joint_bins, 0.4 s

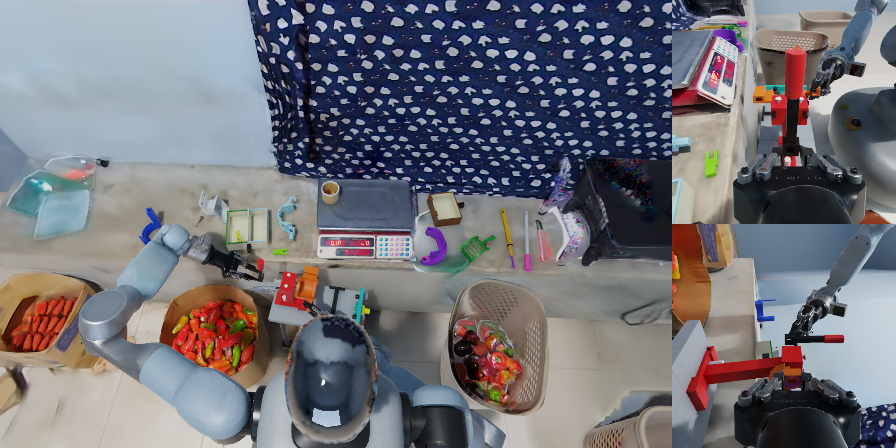R joints -61 62 -21 93 -72 6 30, 373 107 64, 60 79 14, -2 -16 99, 22. L joints -26 -28 80 -67 -56 -22 75, 452 271 100, -9 -78 -62, -99 13 -1, 24. Camera -88 -12 1334, 52 2 -85, 4 -100 0

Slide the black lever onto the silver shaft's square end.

129 130 127 128 128 127 126 0 128 128 128 128 128 128 128 0
